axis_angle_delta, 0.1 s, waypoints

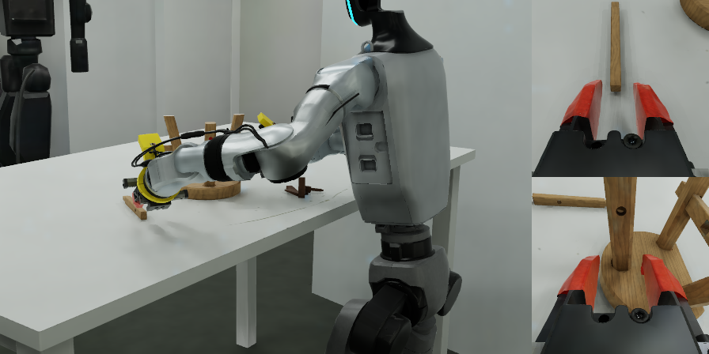R 296 67 59, 74 63 -25, 68 -71 22, 35. L 300 275 38, 75 -44 -50, -50 -87 2, 25. Camera -548 1095 352, 57 -79 -23, -81 -59 1

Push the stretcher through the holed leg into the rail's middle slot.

right position: 1.5 1.1 -0.4; rotation: 0.21 0.07 0.98 2.6; gripper: 3.6
left position: 1.2 -0.6 -1.8; rotation: 0.04 0.93 -0.36 0.2; gripper: 2.5
